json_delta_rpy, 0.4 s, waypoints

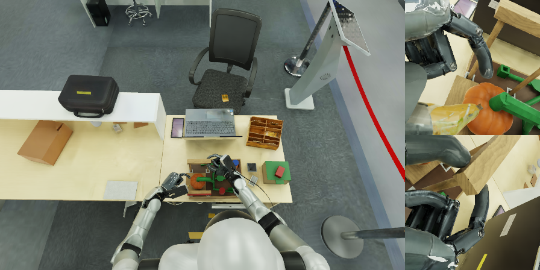R 473 11 217, 12 99 0, 99 -12 -3, 22, tips 28 112 124, 18 142 135, 2 107 74, -20 110 78, -39 109 74. L 376 118 187, -5 -78 -62, -100 8 -3, 32, tips 56 -111 116, 59 -150 129, 28 -105 68, 7 -114 72, -12 -119 68. Camera 79 48 1291, 46 -1 -89, -4 -100 -1

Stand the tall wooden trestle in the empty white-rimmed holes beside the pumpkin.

{"right": {"position": {"x": 0.0, "y": 0.0, "z": -12.0}, "rotation": {"roll": 0.2, "pitch": -0.4, "yaw": 0.6}, "grip": 0.00, "thumb": {"thumb_x": -0.2, "thumb_y": -0.7, "thumb_z": 0.4}, "index": {"index_x": 0.0, "index_y": -0.4, "index_z": -0.1}, "middle": {"middle_x": 0.0, "middle_y": 0.0, "middle_z": -0.1}, "ring": {"ring_x": 0.0, "ring_y": 0.0, "ring_z": -0.1}}, "left": {"position": {"x": 0.4, "y": 0.6, "z": 0.1}, "rotation": {"roll": 0.1, "pitch": -0.1, "yaw": -0.1}, "grip": 0.38, "thumb": {"thumb_x": 0.0, "thumb_y": -0.9, "thumb_z": -0.6}, "index": {"index_x": -0.1, "index_y": 0.4, "index_z": 0.0}}}
